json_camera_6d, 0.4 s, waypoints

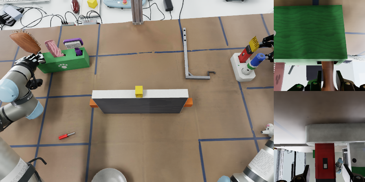R 575 -185 841, -92 19 35, 3 91 -41, 58. L -496 -180 877, -8 -59 80, -99 14 0, 27. Camera 813, -6 -41 -91
{"right": {"position": [0.575, -0.185, 0.841], "rotation": [0.401, 0.368, 0.839, 0.028, 0.910, -0.413], "gripper": 0.058}, "left": {"position": [-0.496, -0.180, 0.877], "rotation": [0.108, 0.796, 0.596, -0.991, 0.137, -0.003], "gripper": 0.027}}

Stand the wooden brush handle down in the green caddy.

{"right": {"position": [0.576, -0.185, 0.841], "rotation": [0.405, 0.374, 0.834, 0.029, 0.907, -0.420], "gripper": 0.058}, "left": {"position": [-0.495, -0.177, 0.884], "rotation": [0.106, 0.799, 0.593, -0.991, 0.134, -0.003], "gripper": 0.000}}
